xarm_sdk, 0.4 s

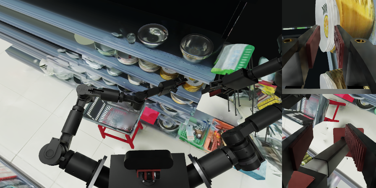R 308 -327 258, 15 45 -88, -5 -89 -46, 47. L 493 -268 100, 47 -82 -32, -16 28 -95, 20. Camera -95 13 962, 50 1 -86, -2 -100 -3
right.set_servo_cartesian([308.1, -327.4, 257.8, -152.3, -6.4, -6.8])
right.set_gripper_position(465)
left.set_servo_cartesian([493.4, -267.8, 100.3, -108.7, 0.2, -150.4])
left.set_gripper_position(201)

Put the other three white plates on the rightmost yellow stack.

right.set_servo_cartesian([308.4, -326.4, 255.5, -152.5, -6.2, -7.0])
right.set_gripper_position(478)
left.set_servo_cartesian([483.8, -249.1, 111.7, -108.7, 0.3, -150.3])
left.set_gripper_position(253)
